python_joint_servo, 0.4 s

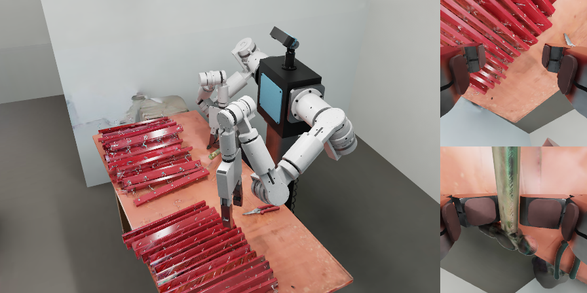R joints 145 -90 40 111 -119 130 46, 246 -179 38, 1 7 -100, 62 -79 -5, 0. L joints -148 -74 113 -107 -70 148 -22, 436 430 204, -9 -2 -100, -67 -73 7, 102. Camera 871 1474 1298, -28 -78 -56, -94 34 0
right.servo_j([2.532, -1.578, 0.697, 1.932, -2.082, 2.273, 0.802])
right.gripper.move(0.000)
left.servo_j([-2.589, -1.286, 1.979, -1.868, -1.223, 2.584, -0.389])
left.gripper.move(0.102)

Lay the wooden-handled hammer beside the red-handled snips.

right.servo_j([2.535, -1.593, 0.703, 1.916, -2.082, 2.234, 0.659])
